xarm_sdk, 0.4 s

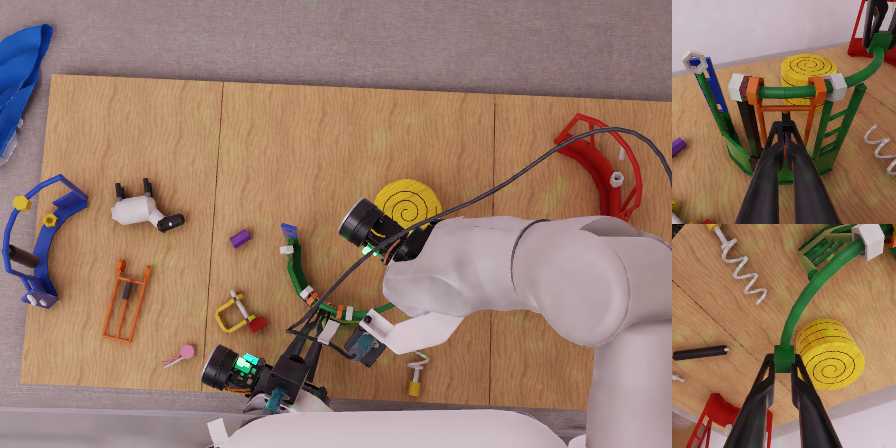R 242 -52 134, -3 0 -100, 64 77 -2, 11. L 217 38 99, 88 -44 -16, -45 -89 0, 4. Camera 141 26 1058, 18 0 -98, -3 -100 0
right.set_servo_cartesian([241.8, -52.1, 133.6, -178.8, -1.0, 139.9])
right.set_gripper_position(226)
left.set_servo_cartesian([217.1, 38.0, 99.3, -179.0, -80.7, -27.6])
left.set_gripper_position(88)

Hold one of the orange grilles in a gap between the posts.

right.set_servo_cartesian([240.7, -50.5, 133.6, -179.0, -0.9, 139.0])
right.set_gripper_position(0)
left.set_servo_cartesian([217.0, 37.8, 99.3, -178.7, -80.7, -27.9])
left.set_gripper_position(0)
